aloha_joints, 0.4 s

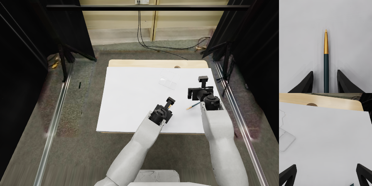R joints 5 -8 -1 97 -1 -40 1, 602 -289 108, 78 -7 -62, 0 -99 11, 89. L joints 0 3 -33 -86 -5 46 9, 496 -103 14, 49 -39 -78, -63 -78 0, 35. Torso joints -275. Camera 160 62 819, 51 0 -86, 0 -100 0
[-0.005, 0.049, -0.578, -1.508, -0.091, 0.796, 0.152, 0.38, 0.088, -0.137, -0.016, 1.696, -0.014, -0.707, 0.011, 0.99, -0.275]

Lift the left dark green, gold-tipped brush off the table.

[-0.005, 0.049, -0.579, -1.507, -0.091, 0.794, 0.151, 0.00, 0.088, -0.137, -0.016, 1.696, -0.014, -0.707, 0.011, 0.99, -0.275]
